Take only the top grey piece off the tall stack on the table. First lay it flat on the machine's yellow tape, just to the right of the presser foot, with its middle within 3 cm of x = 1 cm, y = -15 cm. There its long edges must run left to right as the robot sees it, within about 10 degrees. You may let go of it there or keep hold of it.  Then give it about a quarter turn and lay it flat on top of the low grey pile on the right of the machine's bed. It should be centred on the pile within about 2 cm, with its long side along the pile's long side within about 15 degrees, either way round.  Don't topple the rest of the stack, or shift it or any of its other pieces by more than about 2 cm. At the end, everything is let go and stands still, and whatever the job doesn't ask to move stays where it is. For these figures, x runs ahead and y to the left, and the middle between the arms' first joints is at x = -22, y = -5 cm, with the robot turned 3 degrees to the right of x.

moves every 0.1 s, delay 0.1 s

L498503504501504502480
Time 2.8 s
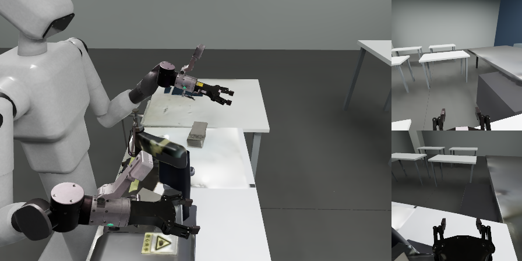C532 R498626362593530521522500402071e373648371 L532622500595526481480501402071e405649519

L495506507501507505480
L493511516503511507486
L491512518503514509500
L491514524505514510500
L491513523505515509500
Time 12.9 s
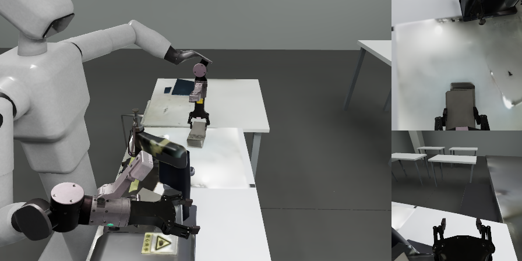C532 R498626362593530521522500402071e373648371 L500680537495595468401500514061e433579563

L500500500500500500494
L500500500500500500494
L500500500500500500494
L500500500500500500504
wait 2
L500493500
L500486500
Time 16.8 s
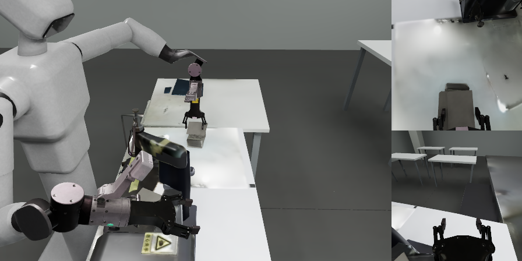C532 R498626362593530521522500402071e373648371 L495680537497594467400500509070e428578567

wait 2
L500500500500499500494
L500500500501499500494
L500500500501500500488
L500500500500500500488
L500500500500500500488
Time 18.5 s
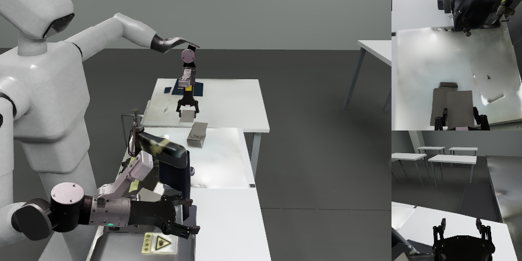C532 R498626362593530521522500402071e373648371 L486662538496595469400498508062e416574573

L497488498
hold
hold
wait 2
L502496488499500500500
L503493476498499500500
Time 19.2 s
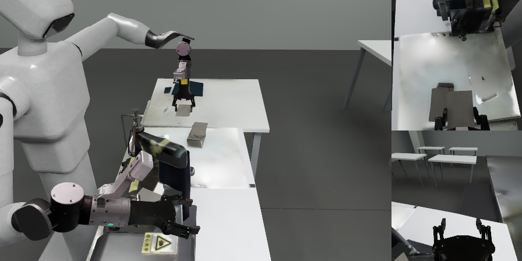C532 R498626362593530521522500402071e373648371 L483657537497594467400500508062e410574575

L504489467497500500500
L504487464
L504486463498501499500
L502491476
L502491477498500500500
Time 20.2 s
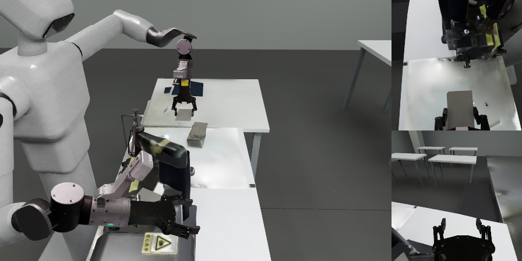C532 R498626362593530521522500402071e373648371 L486646509497592461400500506062e419569571

L501482464498501499500
L501489478
L500489478499500500500e508489493
L500486471e511487491
L499483466499501499500
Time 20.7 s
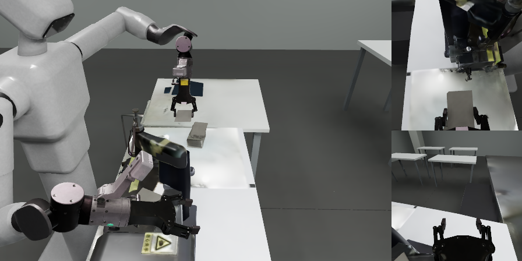C532 R498626362593530521522500402071e373648371 L486640496498591459400500505062e423566568

L499489478
L499489478
L499485472499499500500
L498482465
L499489478
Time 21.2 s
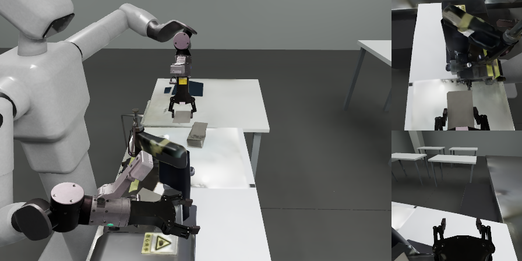C532 R498626362593530521522500402071e373648371 L485633482498590457400500505062e428562564

L498489478
L497485472499500499500
L497482465
L498489478
L497489478
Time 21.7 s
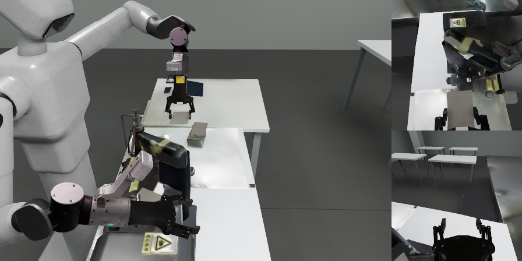C532 R498626362593530521522500402071e373648371 L484627469499590457400501505062e434559558

L496486472
L495483465499500499500
L498489478e509500490
L496490478
L494488471
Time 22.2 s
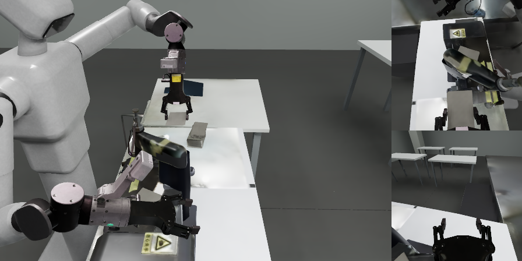C532 R498626362593530521522500402071e373648371 L482620457500590456400502504062e439557552

L492485465499501499500
L496491478
L494492478
L492490471
L489488465500501499500
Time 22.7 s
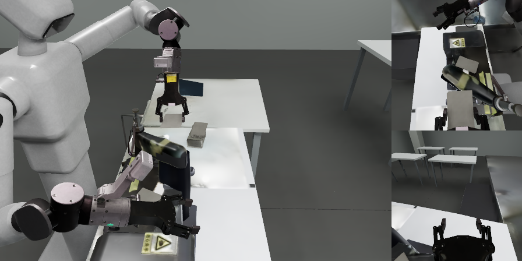C532 R498626362593530521522500402071e373648371 L479614443501590456400503504062e444554544

L494493477e505488482
L492495477e503486482
L491494472
L486493466501501498500
L491495477
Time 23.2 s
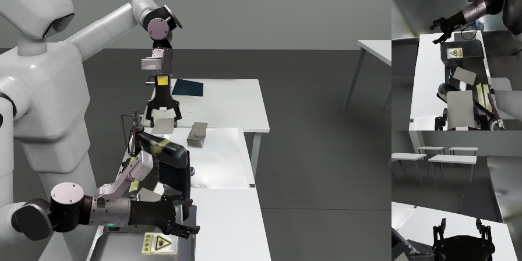C532 R498626362593530521522500402071e373648371 L475611430502590456400504504062e448550534

L488500478e500487481
L485502473e500484476
L483502468501501498500
L490501480
L486505481501502499500
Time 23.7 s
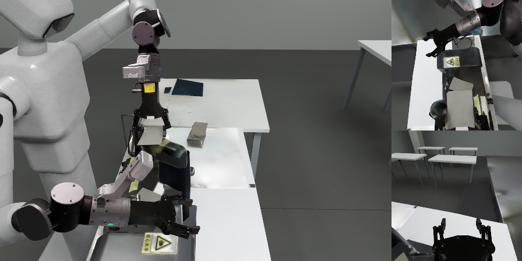C532 R498626362593530521522500402071e373648371 L468611418503590456400505505062e449545523

L482510477e497487475
L475513471e495484469
L488508484
L485512487502501499500
L481517483
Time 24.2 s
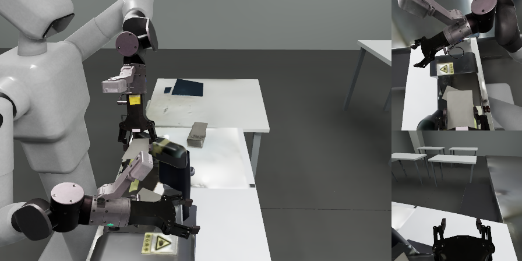C532 R498626362593530521522500402071e373648371 L460615407504590457400507505062e449541512

L473522480502502499500e498496473
L482514487e496494482
L484517492
L482523492501500499500
L475530492
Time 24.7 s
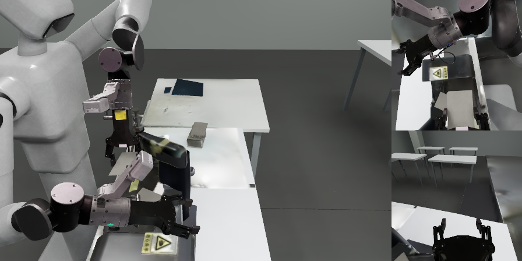C532 R498626362593530521522500402071e373648371 L450625400505591459401508507062e449541503

L483519495
L485521501502501500500
L484527503502499499500
L478534506503499500500e510521490
L485522504e511521496
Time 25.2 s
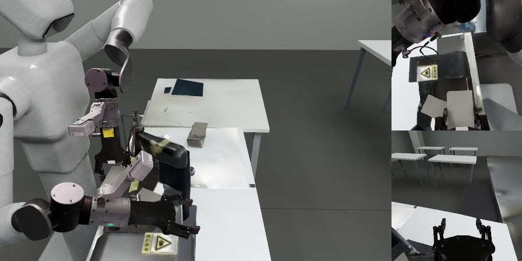C532 R498626362593530521522500402071e373648371 L443637400508592462401511506062e450544498

L486520510502499502500
L489524517502498501500
L488530522503497500500e510520507
L493519514e510521507
L494516518501498502500
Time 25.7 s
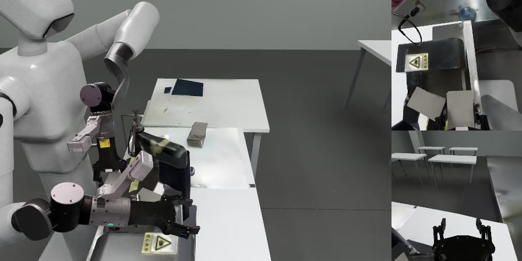C532 R498626362593530521522500402071e373648371 L438647407509593466401510503062e454552498

L499515523501496501500
L500516526502496501500
L499513521501497501500e506515516
L500508512e506517512
L499506510501498501500
